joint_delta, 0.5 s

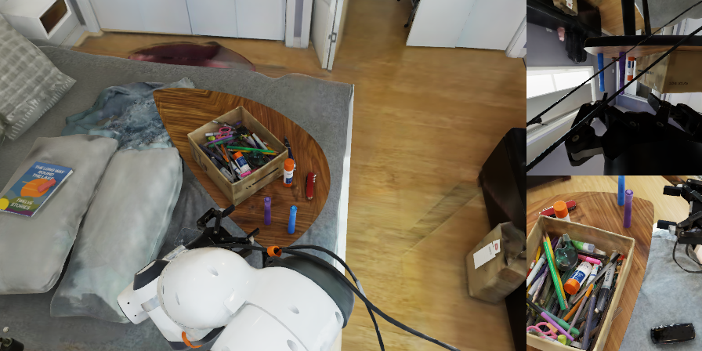R joints 15 7 27 -141 -85 86 150, 486 71 98, 58 -81 -5, 82 58 1, 84. Camera -9 102 949, 59 -9 -80, -14 -99 0

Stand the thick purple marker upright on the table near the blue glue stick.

R507467507500529497467499
